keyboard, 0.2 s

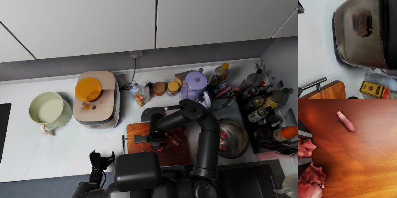R 22 1286 212, 0 100 -1, 1 1 100, 35. L -292 1231 162, 3 57 82, 100 1 -5, 107. Camera 1342, -1 93 38, 100 1 0

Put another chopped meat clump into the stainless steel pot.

R> f4 w1 x1
